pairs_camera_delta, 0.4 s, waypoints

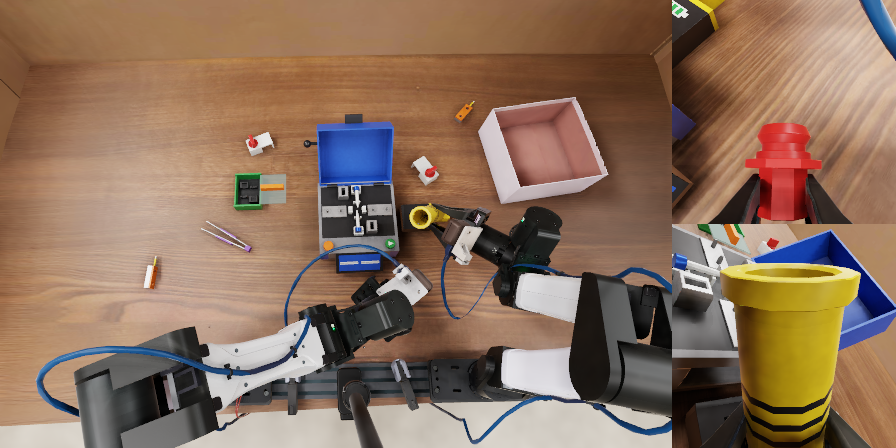R 190 -17 735, -78 -48 41, 36 -87 -34, 34. L 126 133 716, 59 -18 79, 62 73 -30, 22. Camera 787, 0 -31 -95

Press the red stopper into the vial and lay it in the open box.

R: position x=+0 y=+0 z=+0 rotation rx=+0.1 ry=-0.2 rz=+0.0 grip=-12 | L: position x=+0 y=-53 z=-59 rotation rx=-37.9 ry=+0.8 rz=-21.2 grip=-6
